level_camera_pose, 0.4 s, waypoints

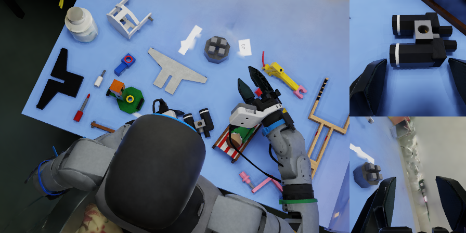R 157 830 274, -45 14 88, 34 -89 31, 44. L 25 991 194, 82 51 26, 30 0 -95, 66. Camera 1008, 0 98 22, 100 0 0
R539708319455514588534411531044 L506748299582551526530500405066

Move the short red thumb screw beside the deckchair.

R546718318463549579547436561045 L500743297583550526530499405067
